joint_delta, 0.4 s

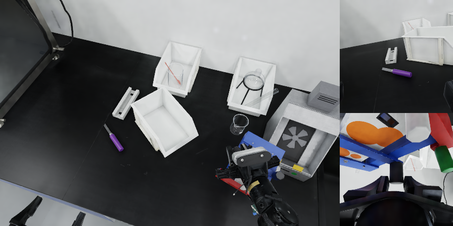R joints 17 100 -65 -62 -9 52, 472 -115 196, 82 40 -41, -49 86 -13, 22. L joints -1 1 3 -2 6 12, 183 290 167, 100 -2 -6, -3 -98 -19, 98. Camera 171 -8 790, 51 16 -84, 30 -95 1

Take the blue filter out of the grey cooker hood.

R620549441465710689478
